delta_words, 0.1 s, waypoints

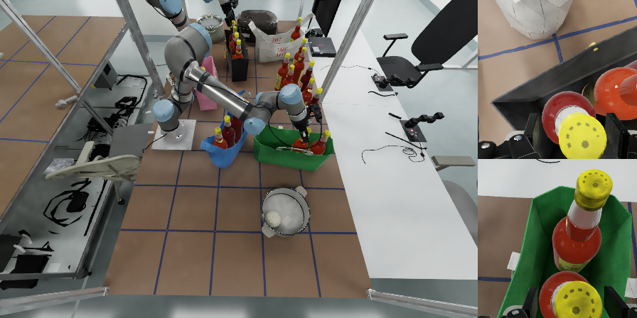R 343 766 584, 47 88 2, 4 0 -100, 66. L -33 765 1637, 36 93 -10, -28 0 -96, 65. Camera 1007, 1 86 50, 100 -1 0

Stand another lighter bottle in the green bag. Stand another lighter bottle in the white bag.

R right 29 up 65 away 26 ccw 1 open 1 L right 40 up 64 near 20 tipaway 0 open 1
